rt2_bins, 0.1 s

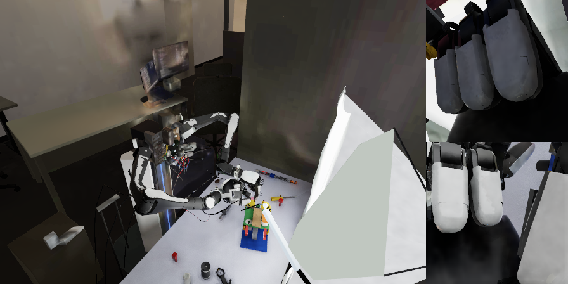R 456 55 207, 83 27 -49, 31 -95 0, 27, tips 33 101 75, 35 48 79, 22 77 10, 38 76 -3, 52 74 -17. L 454 121 140, 47 -64 -60, 88 36 31, 14, tips 33 -89 73, 34 -48 74, 21 -71 12, 36 -70 -1, 51 -70 -13. Camera 782 -809 1092, -45 72 -53, 85 53 0

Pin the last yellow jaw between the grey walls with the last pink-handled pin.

0 128 128 128 128 128 128 165 128 128 128 128 128 128 128 128 128 128 128 128 128 128 128 129 126 128 128 128 128 255 128 128 128 128 128 128 128 128 128 128 128 128 128 128 128
